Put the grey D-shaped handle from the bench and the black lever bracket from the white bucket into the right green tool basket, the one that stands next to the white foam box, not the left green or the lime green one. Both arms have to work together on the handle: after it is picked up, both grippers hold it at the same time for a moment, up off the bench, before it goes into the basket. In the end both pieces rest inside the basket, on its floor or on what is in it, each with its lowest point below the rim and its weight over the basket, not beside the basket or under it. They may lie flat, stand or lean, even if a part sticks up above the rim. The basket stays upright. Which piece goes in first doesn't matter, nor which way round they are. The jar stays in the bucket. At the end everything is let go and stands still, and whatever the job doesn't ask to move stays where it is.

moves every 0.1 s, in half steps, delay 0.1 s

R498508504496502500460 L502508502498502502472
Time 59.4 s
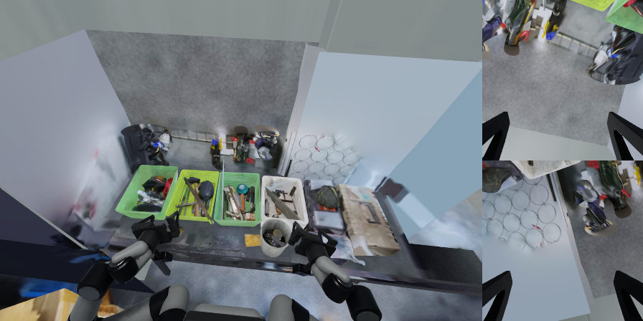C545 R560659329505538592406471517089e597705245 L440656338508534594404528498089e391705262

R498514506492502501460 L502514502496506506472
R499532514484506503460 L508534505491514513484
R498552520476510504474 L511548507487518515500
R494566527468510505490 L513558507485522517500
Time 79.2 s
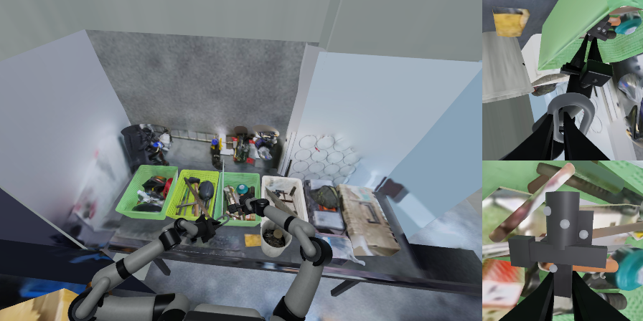C545 R509748401474590536468457585015e568672313 L483712358569554549456476587008e389691279

R500502498500500500522
R500502498500500500519
hold
hold
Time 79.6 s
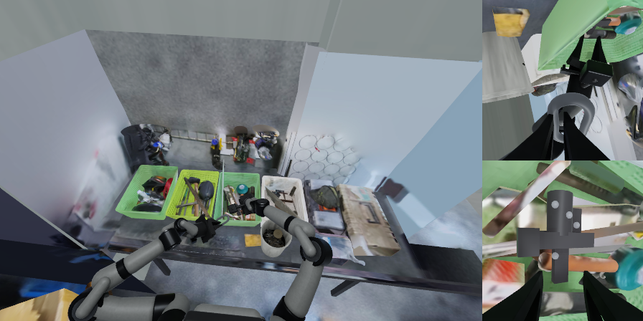C545 R509748401474590536468457585035e568672313 L483712358569554549456476587008e389691279

hold
R500490498
R500478498
R502452496498500500500
R502426494
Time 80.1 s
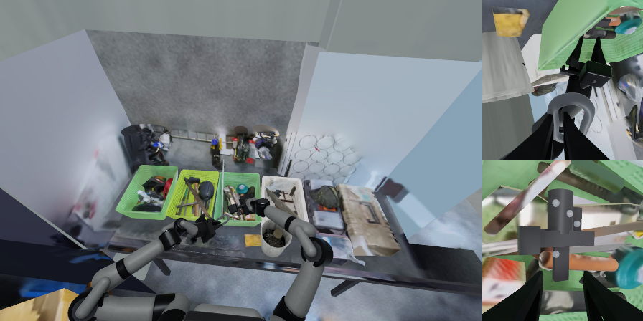C545 R509746400474590535468458585035e568671313 L483712358569554549456476587008e389691279

R498436496
R495444486494498502533
R493446468488496505533
R492446471490496505521
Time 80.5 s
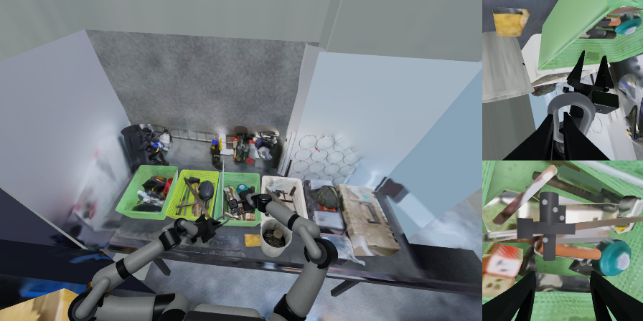C545 R509735398473591533468460586055e570666310 L483712358569554549456476587008e389691279

R481442463491492509500
R478454448485488511500
R480462447485486511500
R480462447485486511500
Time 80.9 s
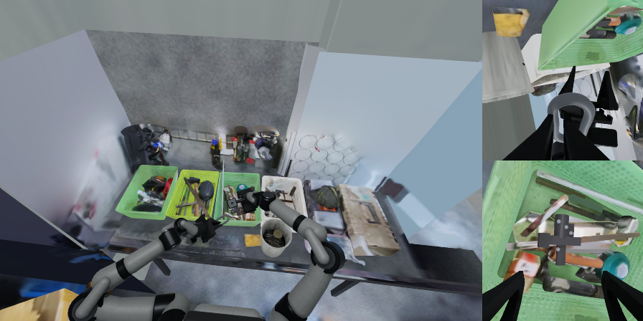C545 R506726390466591524466465587067e573663306 L483712358569554549456476587008e389691279

R477462438483486513500
R475464440485486511500
R477462442485486511500 L508502505
R477462440483486513500 L517504511
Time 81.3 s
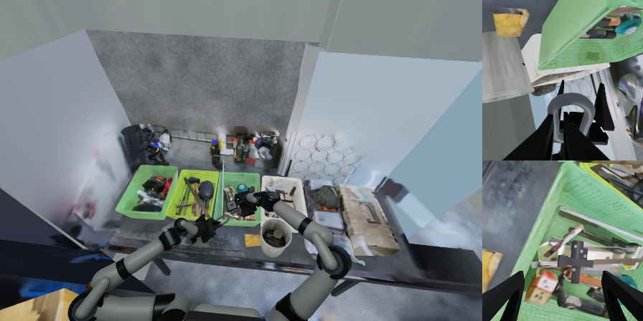C545 R502720380457590510461471587067e577662303 L483712358569553549456476587008e389691280

R485474457489490509500 L513506509
R492482475494494504500 L525516514
R492488479494494504500 L534516523
R490486479494494504500 L534518519
